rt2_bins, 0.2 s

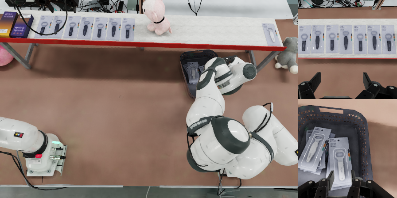R 415 -458 95, 46 2 -89, 21 -97 8, 40. L 461 309 520, 24 -1 -97, -2 -100 0, 88. Camera -165 -25 1075, 40 -2 -92, 0 -100 2

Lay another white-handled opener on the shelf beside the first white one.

0 128 128 122 133 131 135 140 128 128 128 128 128 128 0
